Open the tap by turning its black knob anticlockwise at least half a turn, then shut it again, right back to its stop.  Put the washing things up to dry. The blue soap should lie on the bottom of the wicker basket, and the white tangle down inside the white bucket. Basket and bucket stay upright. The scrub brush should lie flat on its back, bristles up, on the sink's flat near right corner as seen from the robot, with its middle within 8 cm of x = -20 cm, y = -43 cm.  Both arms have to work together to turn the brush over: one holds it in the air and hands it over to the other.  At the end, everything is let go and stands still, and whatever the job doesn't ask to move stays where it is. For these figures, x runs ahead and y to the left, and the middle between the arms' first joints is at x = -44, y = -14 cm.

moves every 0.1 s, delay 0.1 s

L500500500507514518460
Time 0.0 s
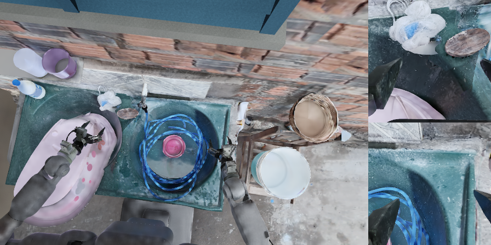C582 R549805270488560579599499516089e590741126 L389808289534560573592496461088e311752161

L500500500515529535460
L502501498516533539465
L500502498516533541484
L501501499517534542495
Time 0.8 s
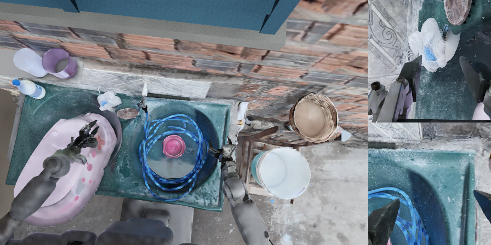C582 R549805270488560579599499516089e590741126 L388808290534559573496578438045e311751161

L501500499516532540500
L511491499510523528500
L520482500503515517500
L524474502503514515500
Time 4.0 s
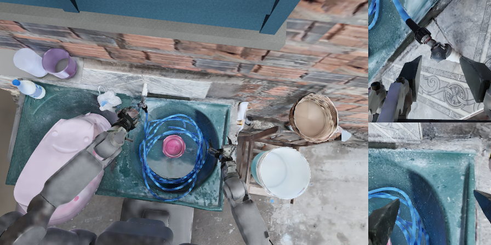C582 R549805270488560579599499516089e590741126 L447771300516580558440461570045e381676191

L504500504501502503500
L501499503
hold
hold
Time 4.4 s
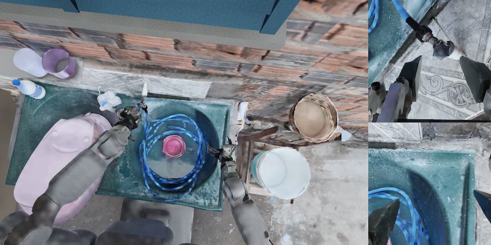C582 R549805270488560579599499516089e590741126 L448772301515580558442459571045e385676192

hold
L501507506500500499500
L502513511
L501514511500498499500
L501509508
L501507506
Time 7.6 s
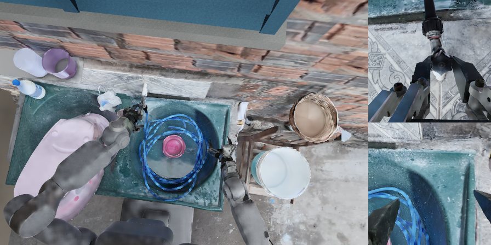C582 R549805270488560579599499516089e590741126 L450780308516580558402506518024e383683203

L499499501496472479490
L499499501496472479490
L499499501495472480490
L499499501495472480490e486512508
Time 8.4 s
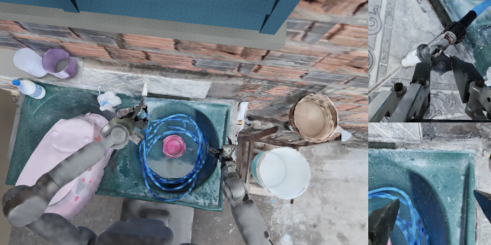C582 R549805270488560579599499516089e590741126 L450780308516580558442555440024e373691209

L498500500495472479490
L498500500495472480490e495505502
L498500500495472480490e497503501
L497500500496472481490
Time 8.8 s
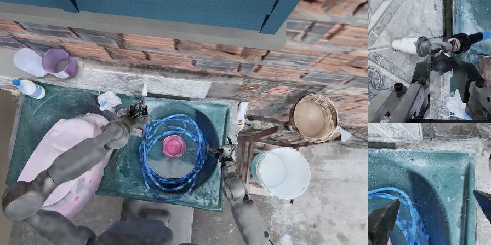C582 R549805270488560579599499516089e590741126 L450780308517580558491560420024e370694211

L498500500495472480490
L497500500495473481490
L497500500496473481490e511488492
L497501500496472481490e507492495
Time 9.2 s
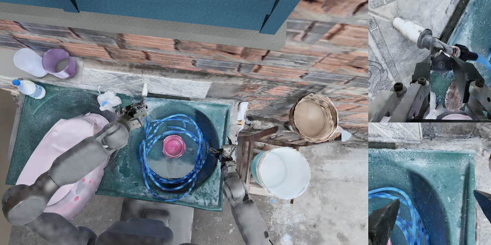C582 R549805270488560579599499516089e590741126 L450780308517580558542547423024e373691209

L497501500495472481490
L498501499495473481490
L498501499497485489490e506494496
L498501499499497498490e507493495
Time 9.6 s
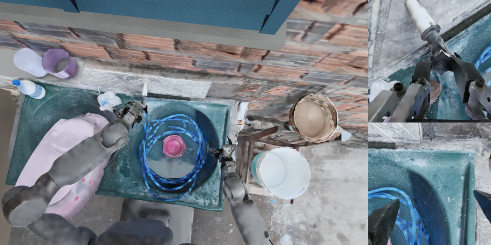C582 R549805270488560579599499516089e590741126 L450780308516579559578526443024e374690208

L498501499
L498501499
L498501499
L498501499
L498501499
L498501499
L498501499502512509490
L498501499504524519490
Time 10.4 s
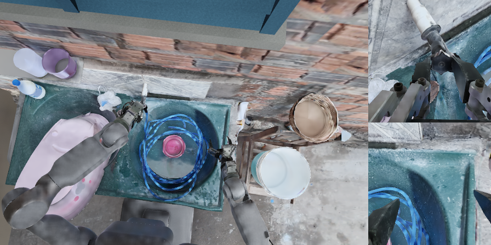C582 R549805270488560579599499516089e590741126 L450780308517579558579524444024e376688207

L499501499504527521490e519486490
L498501499504528521490e526481487
L498501500505528521490
L498500500505528521490
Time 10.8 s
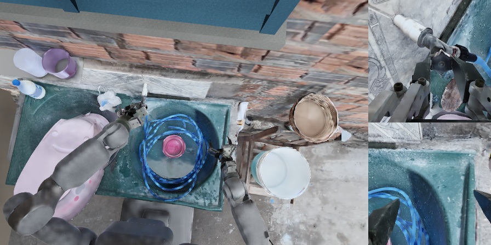C582 R549805270488560579599499516089e590741126 L450780308517580558535550421024e382683203

L498501500505528522490
L498501500505528521490
L498500500505528521490
L498500500505528521490e500500500
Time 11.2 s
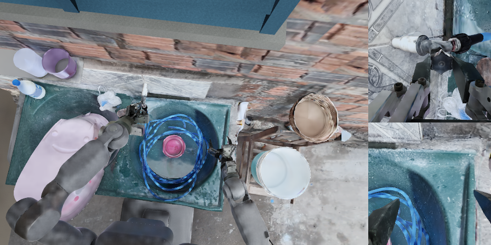C582 R549805270488560579599499516089e590741126 L450780308517580558482561422024e388680200

L498500500505527521490e494503503
L499500500504527520490
L499500500504528521490
L499500500505528521490e496502502
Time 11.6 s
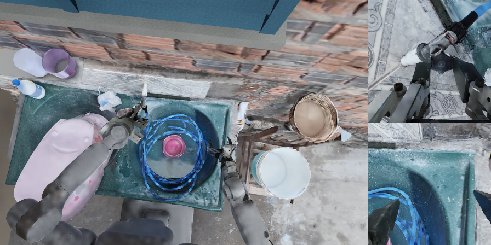C582 R549805270488560579599499516089e590741126 L450780308517580558440555442024e388680200

L499500500505528521490e489505504
L499500500504528520490
L499500500504528521490
L499500500505528521490e493503503
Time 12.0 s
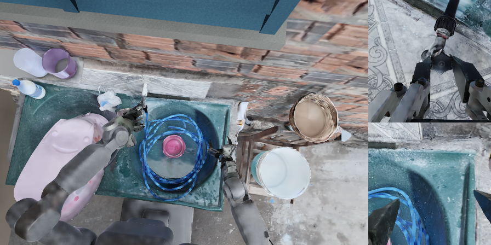C582 R549805270488560579599499516089e590741126 L450780308516580558406530485024e387680200

L499500500505528521490e486506506
L500500500504527520490
L500500500504528520490
L499500500505528521490e491505504
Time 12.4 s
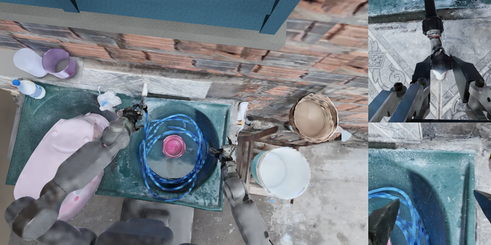C582 R549805270488560579599499516089e590741126 L450780308516580558404498528024e385681201

L500500500505528520490e489505504
L500500500504528520490
L500500500503520515490
L500500500502512509490
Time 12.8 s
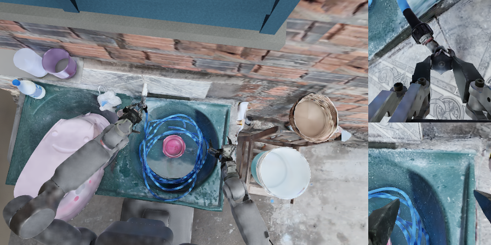C582 R549805270488560579599499516089e590741126 L450780308516580558428469562024e383682202

L500500500501509507490
L500500500501508506490
L500500500501506504490
L500500500501505504490
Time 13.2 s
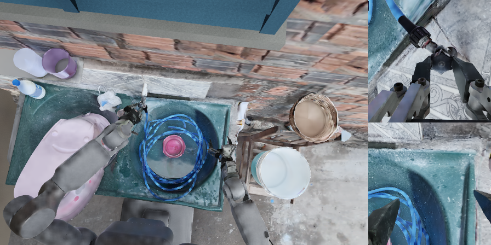C582 R549805270488560579599499516089e590741126 L450780308516580558440461570024e383682202

L500500500501506504490e507496496
L500500500500500500490
L500500500500500500490
hold
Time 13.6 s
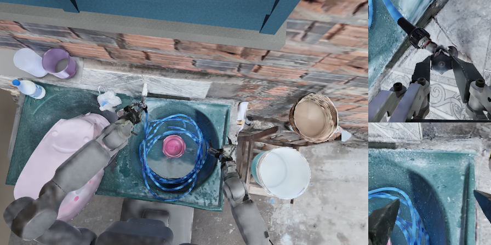C582 R549805270488560579599499516089e590741126 L450780308516580558445458572025e385681201

hold
hold
hold
L500500500500500500522
L500500500500500500522
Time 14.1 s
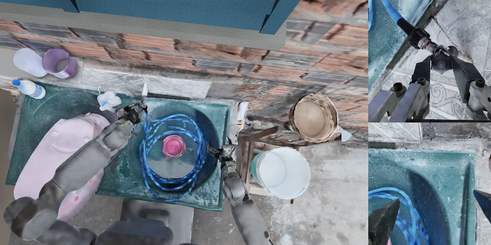C582 R549805270488560579599499516089e590741126 L450780308516580558446458573025e385681201

L500500500500500500519
L500500500500500500507
hold
hold
